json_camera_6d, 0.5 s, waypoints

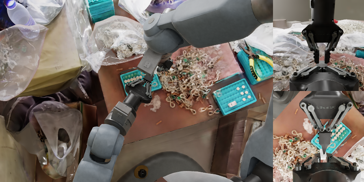R 66 -73 1047, 0 23 97, -86 -50 12, 15. L 56 -66 1026, 48 -70 52, 86 50 -12, 0. Camera 1117, 0 -24 -97
{"right": {"position": [0.066, -0.073, 1.047], "rotation": [-0.515, 0.835, -0.191, -0.857, -0.501, 0.119], "gripper": 0.015}, "left": {"position": [0.056, -0.066, 1.026], "rotation": [0.177, -0.504, -0.845, 0.857, 0.501, -0.119], "gripper": 0.000}}

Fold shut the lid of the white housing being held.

{"right": {"position": [0.063, -0.069, 1.045], "rotation": [-0.510, 0.835, -0.205, -0.860, -0.496, 0.120], "gripper": 0.011}, "left": {"position": [0.061, -0.068, 1.044], "rotation": [0.179, -0.509, -0.842, 0.858, 0.500, -0.120], "gripper": 0.000}}
